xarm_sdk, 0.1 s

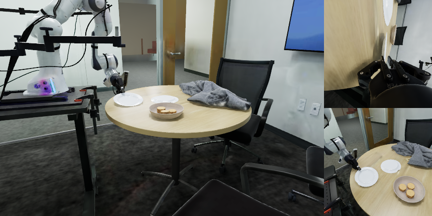R 386 104 48, 28 -87 -40, 14 -38 91, 20. Camera 326 -1248 415, 22 91 -34, 97 -24 0
arm.set_servo_cartesian([386.3, 104.5, 47.5, 113.9, 0.8, 18.1])
arm.set_gripper_position(196)

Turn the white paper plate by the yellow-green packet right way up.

arm.set_servo_cartesian([385.3, 104.3, 47.6, 113.6, 0.0, 17.8])
arm.set_gripper_position(190)
